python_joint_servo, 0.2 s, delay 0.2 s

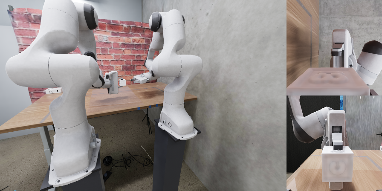R joints -18 27 4 -124 72 93 -107, 499 -177 167, 0 99 -17, 100 0 0, 76. L joints -12 32 -2 -122 -102 100 110, 507 -71 162, 2 -100 -4, 0 -4 100, 51. Camera -458 138 382, 86 -38 -34, -40 -92 0
right.servo_j([-0.320, 0.476, 0.065, -2.171, 1.249, 1.628, -1.873])
right.gripper.move(0.076)
left.servo_j([-0.206, 0.561, -0.042, -2.130, -1.784, 1.739, 1.923])
left.gripper.move(0.051)

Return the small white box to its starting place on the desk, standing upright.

right.gripper.move(0.078)
left.servo_j([-0.211, 0.572, -0.068, -2.122, -1.798, 1.720, 1.928])
left.gripper.move(0.046)
